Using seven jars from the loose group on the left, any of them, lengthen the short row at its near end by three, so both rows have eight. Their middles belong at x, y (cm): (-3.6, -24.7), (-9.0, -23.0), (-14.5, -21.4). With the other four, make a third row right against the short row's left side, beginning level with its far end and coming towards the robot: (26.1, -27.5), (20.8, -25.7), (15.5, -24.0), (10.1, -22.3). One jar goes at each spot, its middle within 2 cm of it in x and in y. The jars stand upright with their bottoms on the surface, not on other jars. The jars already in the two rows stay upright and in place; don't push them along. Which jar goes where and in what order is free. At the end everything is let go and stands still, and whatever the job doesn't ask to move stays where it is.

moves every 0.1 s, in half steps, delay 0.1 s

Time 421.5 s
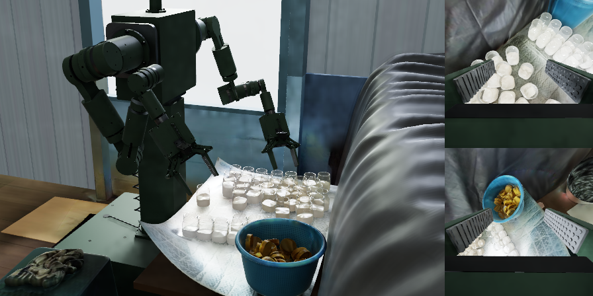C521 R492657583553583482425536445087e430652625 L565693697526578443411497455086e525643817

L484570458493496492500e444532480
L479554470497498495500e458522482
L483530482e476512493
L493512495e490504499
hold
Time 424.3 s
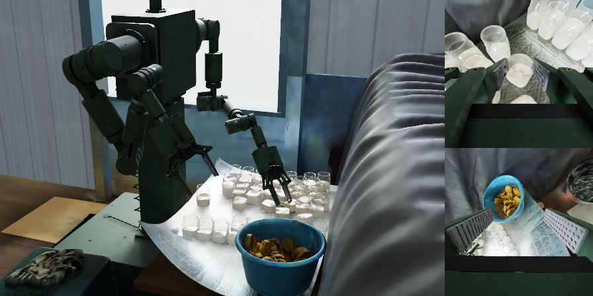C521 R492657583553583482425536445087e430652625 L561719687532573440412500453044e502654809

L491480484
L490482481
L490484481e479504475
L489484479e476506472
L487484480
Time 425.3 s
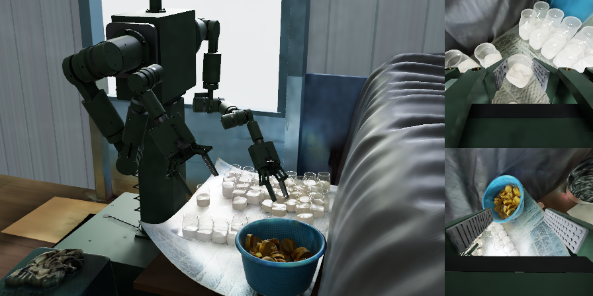C521 R492657583553583482425536445087e430652625 L557712680532573439411500453044e499654801

L501500490e508498493
L508504464500506500500e531490477
L521504438498512501500e558480460
L536502424498512501500e579466448
L550498425500510500500e587456442
L565492435501508497500e584448441
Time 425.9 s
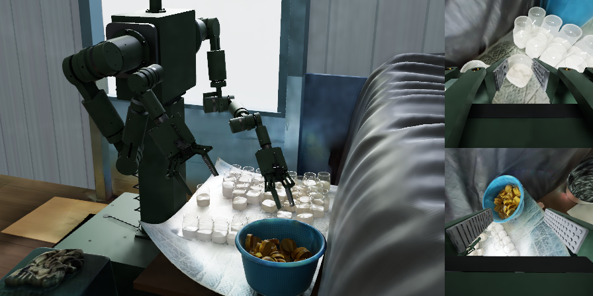C521 R492657583553583482425536445087e430652625 L562713667526573437408498460044e511649793

L570486448e574446448
L564484463e557450458
L541484480e534468475
L517492493e513488491
L504498498
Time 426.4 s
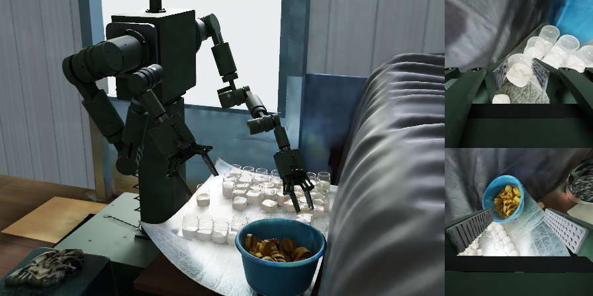C521 R492657583553583482425536445087e430652625 L576711656525573436407500463044e526638782

hold
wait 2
L504506491
L509514484
L512514480e480496463
L512514480e476496461
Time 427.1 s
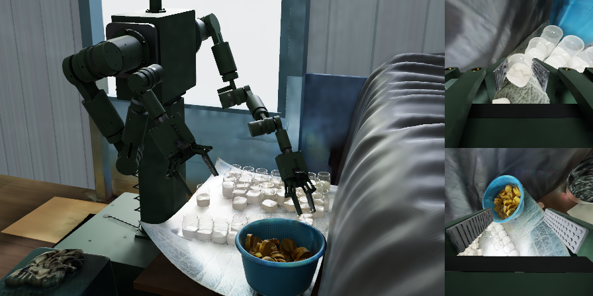C521 R492657583553583482425536445087e430652625 L578713654525573436407500463044e526637778

L506516478
L508512482
L506506490
L504508491
L504512491
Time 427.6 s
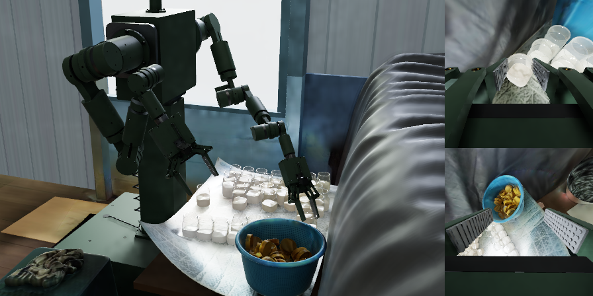C521 R492657583553583482425536445087e430652625 L580716650525573436407500463044e524634771

L502506495e491496484
L501504497e490500490
L499508498
L500504500500500500514
L499502503502500499513
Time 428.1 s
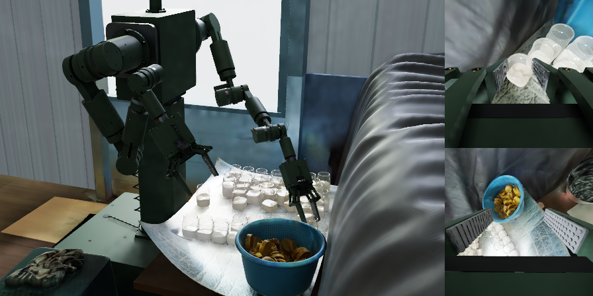C521 R492657583553583482425536445087e430652625 L580718648525573436407500463045e523633768

L498502501502500499510
hold
hold
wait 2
L500488500
L500476500
